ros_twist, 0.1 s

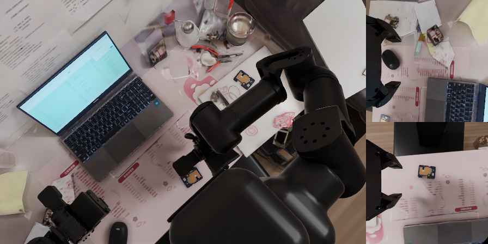R 186 -126 56, 1 7 -100, 99 -12 0, 70. L 290 279 96, 2 0 -100, 3 -100 0, 105. Camera 164 0 1205, 13 -12 -98, -70 -72 0

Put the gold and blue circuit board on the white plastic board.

right_twist: {linear: {x: -0.045, y: 0.119, z: 0.000}, angular: {x: 0.01, y: -0.02, z: -0.10}}
right_gripper: {position: 0.069}
left_twist: {linear: {x: 0.000, y: 0.000, z: 0.000}, angular: {x: 0.00, y: 0.00, z: 0.00}}
left_gripper: {position: 0.104}
